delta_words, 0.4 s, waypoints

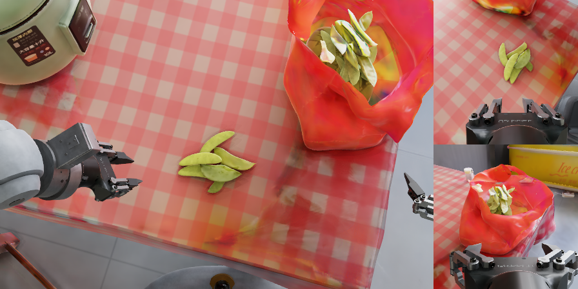R 351 844 205, -22 58 79, 96 1 26, 102. L -139 887 203, 41 89 19, 42 0 -91, 37. Camera 1021, 0 96 27, 100 0 0

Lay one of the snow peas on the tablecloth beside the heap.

L right 16 down 5 tipnear 1 cw 5 tipleft 3 close 1
